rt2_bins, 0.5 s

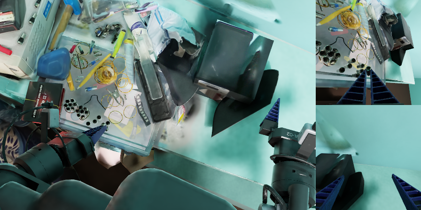R 436 -218 193, 95 15 -26, 15 -99 -1, 103. L 213 199 109, 79 -32 -52, 15 -72 67, 10. Camera 129 7 1084, 19 9 -98, 41 -91 0

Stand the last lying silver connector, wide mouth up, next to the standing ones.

0 128 128 128 128 128 128 0 120 136 127 190 89 110 255
